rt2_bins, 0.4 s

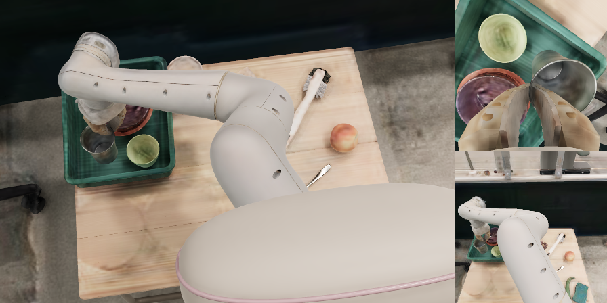R 661 262 157, -3 6 -100, -47 88 7, 7. Camera 54 110 1362, 38 -8 -92, -20 -98 0

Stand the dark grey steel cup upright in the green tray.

0 128 139 102 128 128 128 255
